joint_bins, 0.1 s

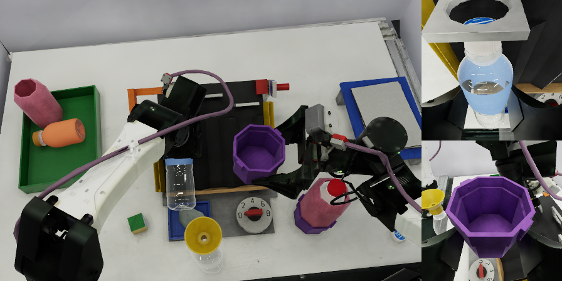R joints 20 67 41 27 -60 2, 251 -57 280, 18 98 0, 98 -18 0, 75. L joints -33 110 92 -52 -12 -28, 357 96 116, 39 -1 -92, -6 -100 -2, 53. Camera 5 46 888, 43 -3 -90, -10 -99 -2

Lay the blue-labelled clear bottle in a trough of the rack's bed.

128 128 128 128 128 128 103 128 130 132 126 128 128 37
